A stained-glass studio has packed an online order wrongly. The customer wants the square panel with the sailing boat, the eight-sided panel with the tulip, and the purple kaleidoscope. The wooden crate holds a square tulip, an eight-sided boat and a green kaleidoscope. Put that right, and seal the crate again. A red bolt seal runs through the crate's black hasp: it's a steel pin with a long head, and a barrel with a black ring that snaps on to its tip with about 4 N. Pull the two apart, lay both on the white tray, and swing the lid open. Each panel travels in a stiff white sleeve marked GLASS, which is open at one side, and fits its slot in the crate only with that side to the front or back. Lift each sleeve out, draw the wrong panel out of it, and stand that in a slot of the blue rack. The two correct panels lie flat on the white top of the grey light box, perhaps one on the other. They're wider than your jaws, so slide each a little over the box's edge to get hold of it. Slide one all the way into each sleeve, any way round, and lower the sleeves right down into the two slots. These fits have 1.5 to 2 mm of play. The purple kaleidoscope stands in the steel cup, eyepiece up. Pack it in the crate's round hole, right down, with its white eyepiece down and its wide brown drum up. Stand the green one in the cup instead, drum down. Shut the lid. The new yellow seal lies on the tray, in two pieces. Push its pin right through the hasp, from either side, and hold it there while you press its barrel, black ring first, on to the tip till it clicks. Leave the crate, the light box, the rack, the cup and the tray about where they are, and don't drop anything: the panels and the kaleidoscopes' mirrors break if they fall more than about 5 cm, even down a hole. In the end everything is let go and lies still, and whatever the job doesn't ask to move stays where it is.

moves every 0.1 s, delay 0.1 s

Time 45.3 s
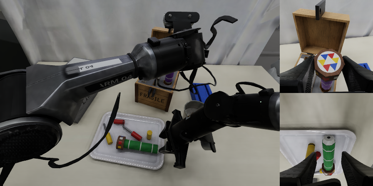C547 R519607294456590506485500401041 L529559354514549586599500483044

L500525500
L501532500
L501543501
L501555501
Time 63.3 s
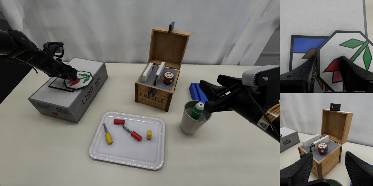C547 R546559318464521591593501537053 L428595359520588544596492473037

L513502494499500500500
L509502495
L505502496
L503502496
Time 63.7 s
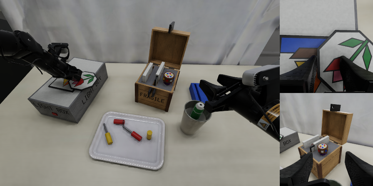C547 R546558318464521591593501537053 L432595358520588544596492473037

L500492497
L497482498
L498472497
L500463499
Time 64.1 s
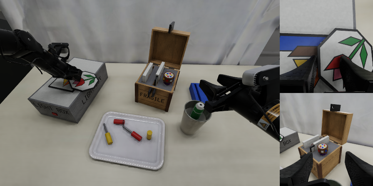C547 R546558318464521591593501537053 L432593357520588542596491473037

L505457499
L510455498
L508467498
L504480498
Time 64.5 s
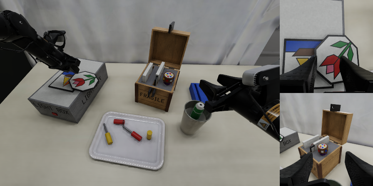C547 R546558318464521591593501537053 L435582357520588542596491473037

L499490500
L498493501
L498493501
L498493501
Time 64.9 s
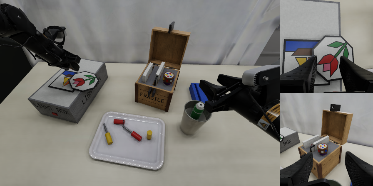C547 R546558318464521591593501537053 L435580356520589542596491473037

L499494501
L499495501
L500497501
hold
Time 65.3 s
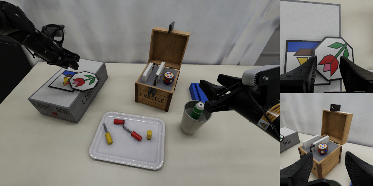C547 R546558318464521591593501537053 L435578357519588543596492474037

hold
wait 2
L520487504500501503491
L539474508500503505491
L552463508502502508488
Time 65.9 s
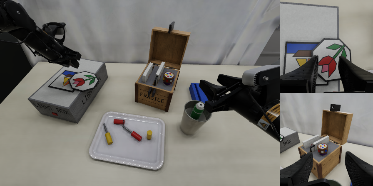C547 R546558318464521591593501537053 L438575357518588544596493473031

L554463506503500508492
L550471504504496507495
L545478504506493506500
L542489505507492505500
